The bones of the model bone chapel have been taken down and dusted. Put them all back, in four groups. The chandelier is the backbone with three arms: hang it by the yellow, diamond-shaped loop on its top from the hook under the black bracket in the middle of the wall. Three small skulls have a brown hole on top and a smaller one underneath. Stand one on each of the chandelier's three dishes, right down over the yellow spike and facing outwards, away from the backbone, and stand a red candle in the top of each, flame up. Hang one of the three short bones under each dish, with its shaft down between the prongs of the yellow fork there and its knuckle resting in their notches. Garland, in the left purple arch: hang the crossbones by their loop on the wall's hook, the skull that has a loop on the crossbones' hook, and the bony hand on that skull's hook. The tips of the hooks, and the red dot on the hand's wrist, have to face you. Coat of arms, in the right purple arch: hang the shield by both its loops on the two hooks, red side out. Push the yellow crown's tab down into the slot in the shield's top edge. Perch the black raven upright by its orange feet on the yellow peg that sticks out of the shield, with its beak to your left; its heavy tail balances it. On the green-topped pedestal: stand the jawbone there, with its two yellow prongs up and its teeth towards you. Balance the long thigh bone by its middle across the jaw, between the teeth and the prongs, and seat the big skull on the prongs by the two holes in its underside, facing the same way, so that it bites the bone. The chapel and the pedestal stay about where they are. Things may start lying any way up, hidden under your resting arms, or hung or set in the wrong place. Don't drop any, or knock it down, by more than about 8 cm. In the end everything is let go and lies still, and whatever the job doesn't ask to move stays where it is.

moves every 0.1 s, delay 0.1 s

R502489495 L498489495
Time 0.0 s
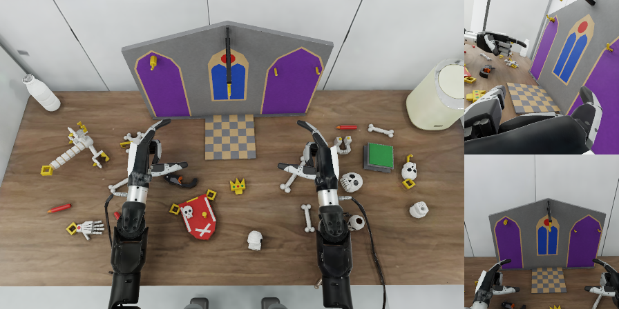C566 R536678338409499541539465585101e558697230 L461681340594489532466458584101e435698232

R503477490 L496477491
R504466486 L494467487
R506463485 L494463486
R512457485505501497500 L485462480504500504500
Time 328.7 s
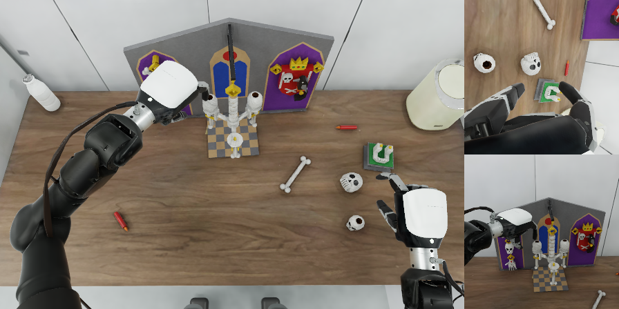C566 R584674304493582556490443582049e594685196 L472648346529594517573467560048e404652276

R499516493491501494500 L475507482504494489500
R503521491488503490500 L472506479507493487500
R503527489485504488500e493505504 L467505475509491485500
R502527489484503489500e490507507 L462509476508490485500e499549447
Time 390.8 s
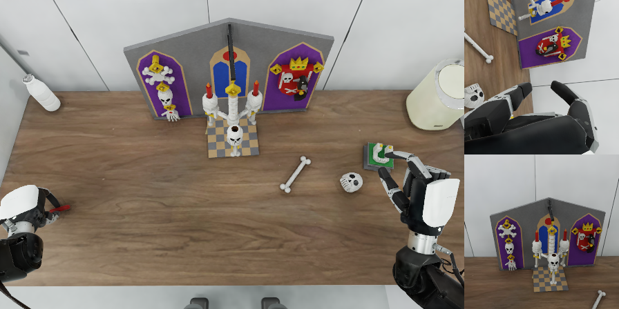C566 R578648313458537583511411545025e625650218 L378703303525597507475499597009e375609253

L522480527507510499497
L524484527507511499497
L527486528507513499497e501502503
L526487526507512499497e500504502
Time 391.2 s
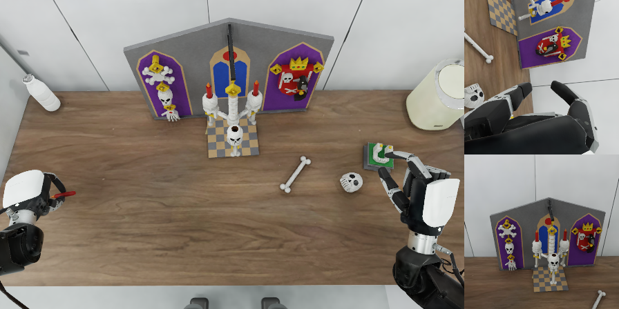C566 R578648313458537583511411545026e625650218 L388697312528595511491491599008e376606254

L525486525508511500497
L524488522507511501497
L526489521506512500497
L529486522507513500497
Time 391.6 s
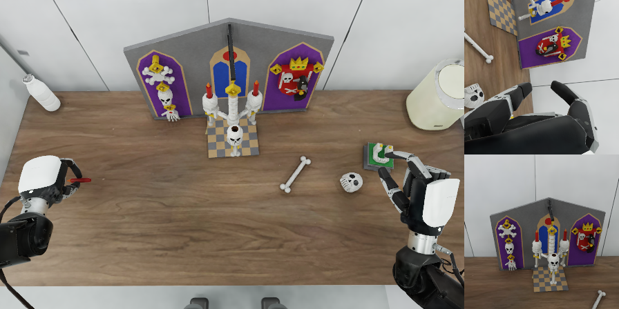C566 R578648313458537583511411545026e625650218 L397693320530594515506482598008e377607256

L530485522508513500497e503504506
L528486520507512500497e502505504
L527486518507511500497
L528487516507511500497
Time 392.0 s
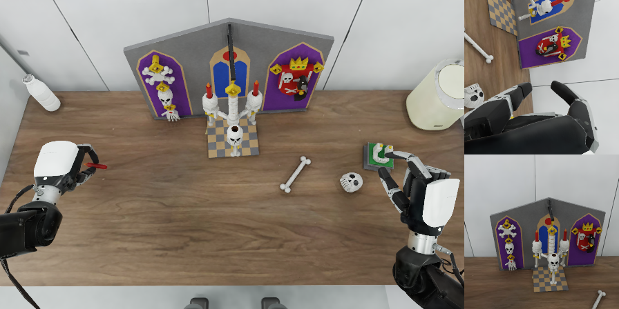C566 R578648313458537583511411545026e625650218 L408687328532593520522472594008e378608259

L528487514507511500497
L530484515508512501497
L531482515509513501497
L529483514508512501497
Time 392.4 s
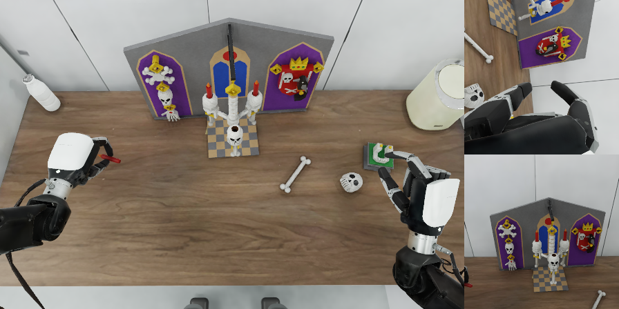C566 R578648313458537583511411545026e625650218 L419683332535591523537465586008e381608262

L529483512508512501497e504503505
L531481512509513502497e503504505
L527484510508510501497
L527486508508510501497
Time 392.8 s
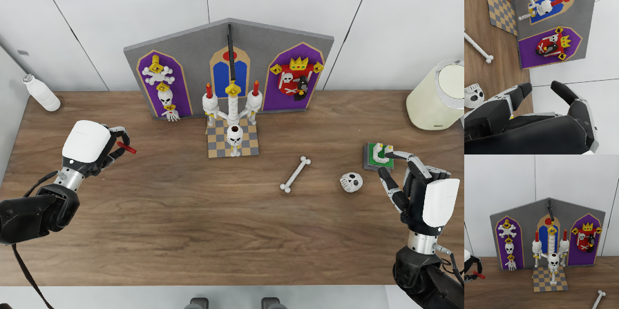C566 R578648313458537583511411545026e625650218 L430675337537589528550456574008e383609265

L531485506509512502497
L526486506508511502497
L528485505508511502497
L530482505510512503497e504504505
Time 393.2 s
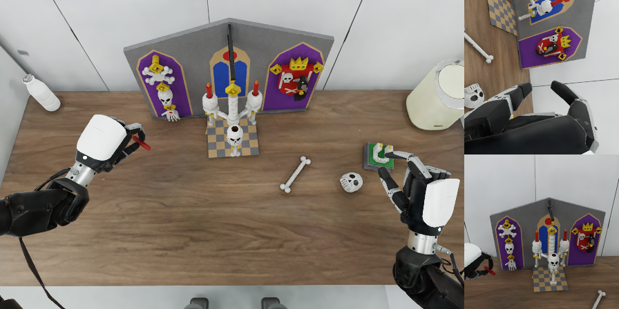C566 R578648313458537583511411545026e625650218 L440672338539587531561451562008e385609268

L526485503508510502497e502505503
L524485504508509501497
L526486502510511503497
L523489501508510503497
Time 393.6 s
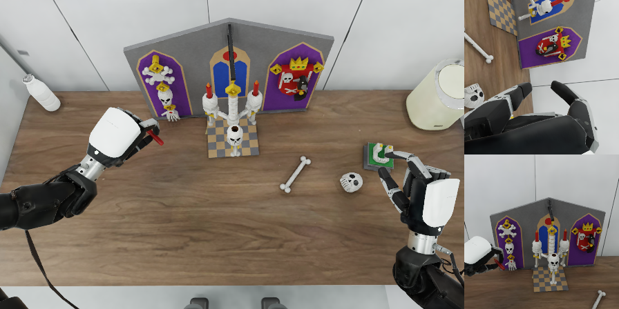C566 R578648313458537583511411545026e625650218 L451666338541584535571446545008e387610270

L525486501509510503497e503506504
L529482501512512504497e502507503
L521485501508508502497
L520488500508507502497
